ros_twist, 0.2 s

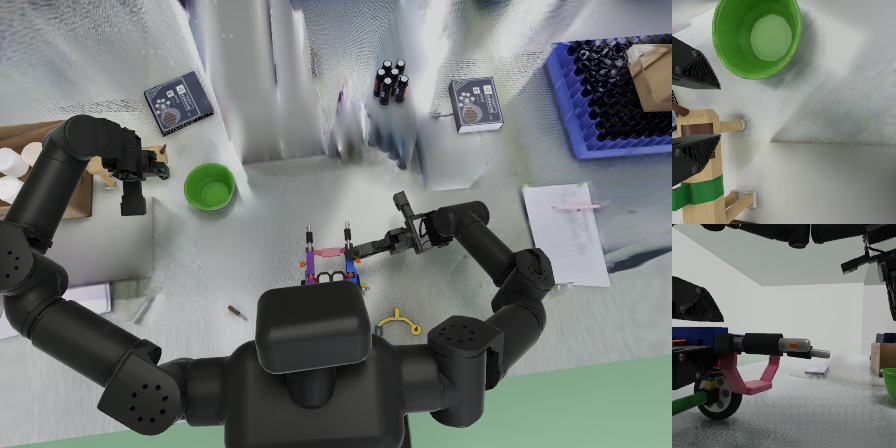R 292 -81 132, -26 97 4, 2 5 -100, 23. L 508 421 214, 22 16 -96, -7 99 15, 43. Camera 43 -41 1224, 30 -1 -96, -4 -100 -1

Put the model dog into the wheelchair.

right_twist: {linear: {x: 0.000, y: 0.000, z: 0.000}, angular: {x: 0.00, y: 0.00, z: 0.00}}
right_gripper: {position: 0.000}
left_twist: {linear: {x: 0.135, y: 0.231, z: -0.011}, angular: {x: 0.07, y: -0.52, z: 0.07}}
left_gripper: {position: 0.043}
